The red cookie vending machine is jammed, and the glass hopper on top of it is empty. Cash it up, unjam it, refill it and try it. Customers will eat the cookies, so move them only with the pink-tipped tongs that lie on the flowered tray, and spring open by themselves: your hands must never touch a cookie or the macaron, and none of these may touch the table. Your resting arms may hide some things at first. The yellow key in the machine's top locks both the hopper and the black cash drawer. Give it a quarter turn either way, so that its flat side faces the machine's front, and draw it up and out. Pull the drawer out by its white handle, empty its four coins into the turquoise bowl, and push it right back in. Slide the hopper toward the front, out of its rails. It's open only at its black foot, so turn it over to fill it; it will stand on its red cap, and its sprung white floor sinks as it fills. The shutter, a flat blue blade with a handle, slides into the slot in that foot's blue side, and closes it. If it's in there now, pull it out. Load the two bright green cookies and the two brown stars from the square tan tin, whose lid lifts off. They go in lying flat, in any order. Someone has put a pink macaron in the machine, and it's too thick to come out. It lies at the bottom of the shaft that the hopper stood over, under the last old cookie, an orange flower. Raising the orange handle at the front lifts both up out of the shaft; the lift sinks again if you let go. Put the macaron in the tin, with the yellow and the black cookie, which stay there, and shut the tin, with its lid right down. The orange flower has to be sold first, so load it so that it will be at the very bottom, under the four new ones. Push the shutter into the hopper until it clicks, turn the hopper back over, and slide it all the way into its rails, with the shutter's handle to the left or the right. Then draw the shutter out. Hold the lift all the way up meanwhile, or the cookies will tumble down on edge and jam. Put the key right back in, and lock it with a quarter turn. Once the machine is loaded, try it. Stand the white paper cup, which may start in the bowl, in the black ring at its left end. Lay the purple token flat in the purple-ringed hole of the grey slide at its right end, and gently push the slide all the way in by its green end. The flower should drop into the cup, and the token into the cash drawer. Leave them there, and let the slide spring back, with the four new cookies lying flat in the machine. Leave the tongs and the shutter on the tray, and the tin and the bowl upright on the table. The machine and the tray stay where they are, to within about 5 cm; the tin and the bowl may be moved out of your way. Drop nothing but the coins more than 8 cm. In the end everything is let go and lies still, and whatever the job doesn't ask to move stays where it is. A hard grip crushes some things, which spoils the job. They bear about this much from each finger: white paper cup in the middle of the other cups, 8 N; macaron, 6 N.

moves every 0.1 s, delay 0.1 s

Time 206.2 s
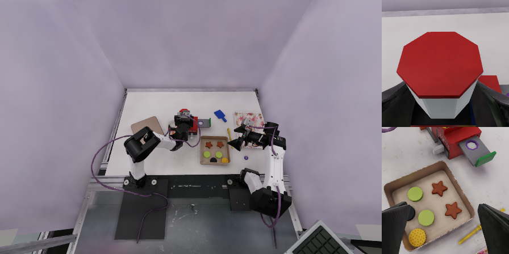C559 R556683347418533547550502587082 L492699394501502600600500499066

L499501500500500500478
L499501500500500500478
L499501500500500500481
L499501499500500500481
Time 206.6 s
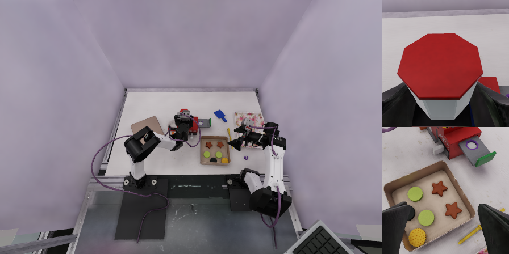C559 R556683347418533547550502587082 L492699394501502600600500499063

L500501499500500500481
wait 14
L499500497
L498498493
L498498489
L497499486
L498499486
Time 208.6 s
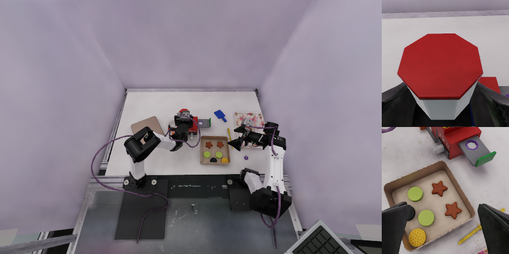C559 R556683347418533547550502587082 L492699394502501600600500498063

L498499485
L498499485
L498499484
L498499486
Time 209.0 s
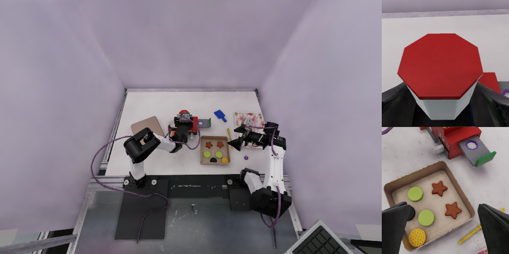C559 R556683347418533547550502587082 L491699391502500600600500498063

L498500488
L499501489
L499501490
L499501491
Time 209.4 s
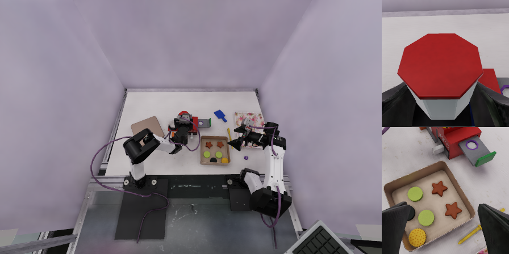C559 R556683347418533547550502587082 L491699389501500600600500499063

L499501492
L499501493
L499501494
L499500496
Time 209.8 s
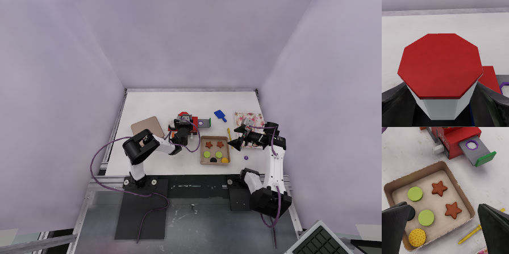C559 R556683347418533547550502587082 L491699387501501600600500499063

hold
hold
hold
hold
